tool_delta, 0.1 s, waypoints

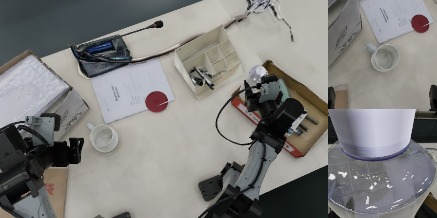R 299 863 383, -18 26 95, 97 -11 21, 58. L -273 772 166, 16 82 56, 99 -16 -5, 94. Camera 1082, 0 95 32, 100 0 0

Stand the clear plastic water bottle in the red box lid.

R484528506489497509490 L479457487518495480501
